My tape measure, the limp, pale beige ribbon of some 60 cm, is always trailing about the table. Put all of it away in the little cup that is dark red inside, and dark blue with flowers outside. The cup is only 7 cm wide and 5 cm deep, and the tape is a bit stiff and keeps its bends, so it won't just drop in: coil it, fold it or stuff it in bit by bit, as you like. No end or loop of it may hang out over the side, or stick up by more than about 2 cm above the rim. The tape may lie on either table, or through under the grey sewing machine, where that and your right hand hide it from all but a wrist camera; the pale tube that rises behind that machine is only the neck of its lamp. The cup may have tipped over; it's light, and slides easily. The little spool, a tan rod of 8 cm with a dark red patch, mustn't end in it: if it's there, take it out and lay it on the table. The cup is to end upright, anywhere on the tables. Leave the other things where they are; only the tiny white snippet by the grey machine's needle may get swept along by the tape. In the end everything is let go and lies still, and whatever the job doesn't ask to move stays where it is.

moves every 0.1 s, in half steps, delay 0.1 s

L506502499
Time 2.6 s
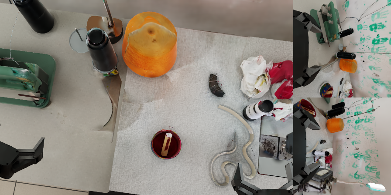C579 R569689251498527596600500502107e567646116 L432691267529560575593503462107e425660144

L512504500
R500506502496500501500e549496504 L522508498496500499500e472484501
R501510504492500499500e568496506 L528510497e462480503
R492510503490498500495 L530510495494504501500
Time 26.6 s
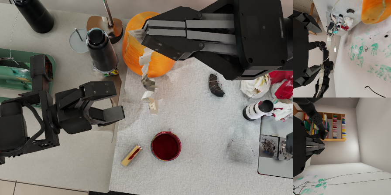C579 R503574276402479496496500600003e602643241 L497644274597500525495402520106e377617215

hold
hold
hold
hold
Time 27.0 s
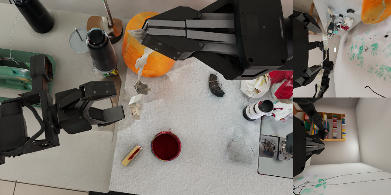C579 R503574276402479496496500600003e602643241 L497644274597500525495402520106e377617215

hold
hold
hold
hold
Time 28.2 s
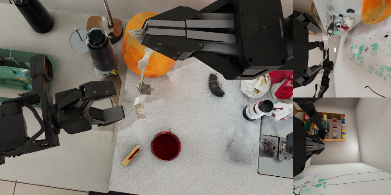C579 R503574276402479496496500600003e602643241 L497644274597500525495402520106e377617215

hold
hold
hold
hold
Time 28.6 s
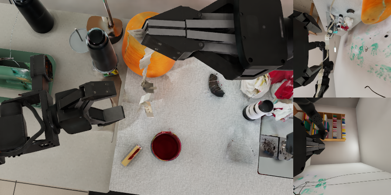C579 R503574276402479496496500600003e602643241 L497644274597500525495402520106e377617215

hold
hold
hold
hold
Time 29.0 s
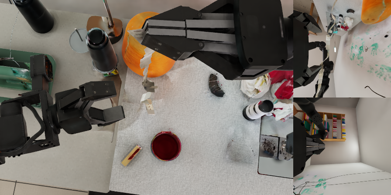C579 R503574276402479496496500600003e602643241 L497644274597500525495402520106e377617215

hold
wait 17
R500502500 L504500501496500499500
R500504500 L511500504491500497500
R500506500 L519500507487500498500
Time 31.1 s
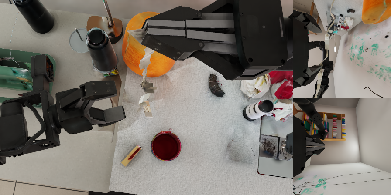C579 R503574276402479496496500600003e602643241 L498644274597500525494403523106e377619216

R500506500 L524498508485500496500
R500506500 L526496508485500495500
R500508500 L526496508485500495500
R500508500 L526496510485500496500
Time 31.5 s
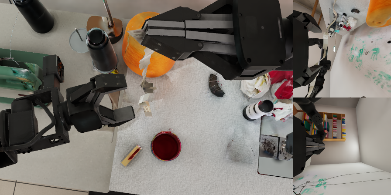C579 R503574276402479496496500600003e602643241 L502644276597500526491406533106e378623219

R500508500 L526496510487502496500
R500506500 L526496508493502497500
R500508500 L524500508
R502506500 L515498504498500500460
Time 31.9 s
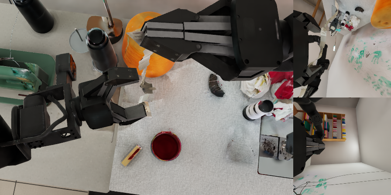C579 R502575276402479496496500600003e602644241 L507644278597500525490408538106e380628223

R502504500 L504498499498500500460
L502500498498500500460
L502500498498500500460
L502498498500500500460
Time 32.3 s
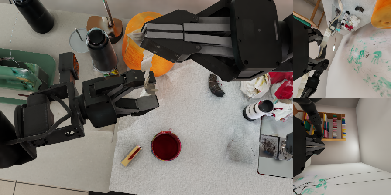C579 R502576276402479496495500600003e602644240 L508644278597500525490409539060e381632223

L502498498500500500460
L500498498500500500463
L500500498500500500476
L500500500500500500491
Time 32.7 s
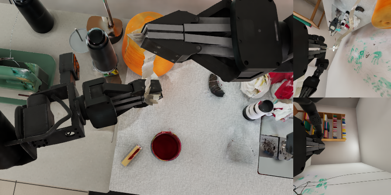C579 R502576276402479496496500600003e602644240 L508644278597500525490409539006e381632223

hold
hold
hold
R496504511 L500500500519500505498
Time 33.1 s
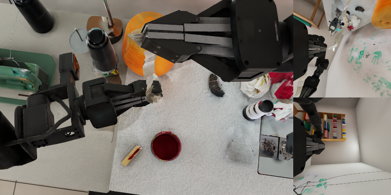C579 R502576276402479496496500600003e602644240 L508644278597500526490409539003e381632223

R493510519500498498498 L500500500538500510498
R488512524 L500498500542500511498
R488512524 L500498500542500511498
R489510520 L500498502538500510498
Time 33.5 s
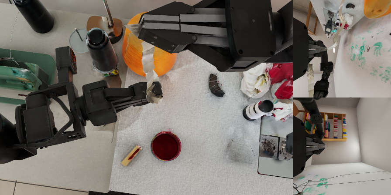C579 R501578280402480495495500600003e601644241 L508644278597500525496401515003e381632223

R489512520500498498498 L500498502538500510498
R490514522 L500498500542500511498
R488514522500496498498 L500498498544500511498
R488514522 L500498500546500510498
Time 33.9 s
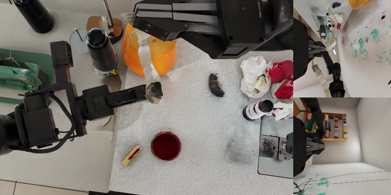C579 R500582285402482494494500600003e599644242 L508644278597500525506402480003e381632223

R491510518 L500498500536500508498
R491514516500498498498 L500498500534500508498
R489516518 L500500498542500511498
R487518520 L500500500547500512498
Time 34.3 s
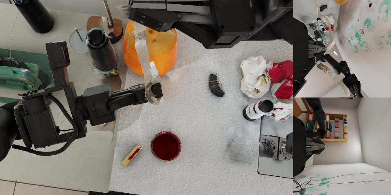C579 R498584288402483493493500600003e597644243 L508644278597500525512411455003e381632223

R489518518500498498498 L500500498547500512498
R492514514 L500500498532500509498
R492514514 L500502498532500509498
R490518514500496500498 L500502500544500511498
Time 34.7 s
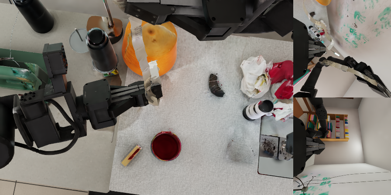C579 R497588291402484492492499600003e596644244 L508643278597500525518430431003e381632223

R489522516500496498498 L500502498549500512498
R489524518 L500502500549500512498
R492512510 L498504502528500507498e501514496
R492514510500498498498 L498504502528500509498e501514494
